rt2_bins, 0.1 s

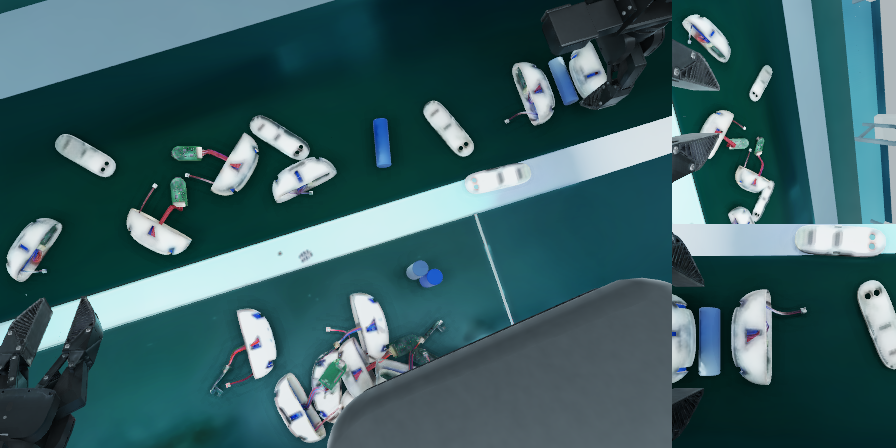R 395 -379 46, 0 7 -100, 100 -1 0, 89. L 262 329 197, 77 -23 -59, -27 -96 3, 42. Camera 164 52 837, 15 -5 -99, -31 -95 0

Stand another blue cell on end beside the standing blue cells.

0 128 128 128 128 128 128 47 128 128 128 128 128 128 154
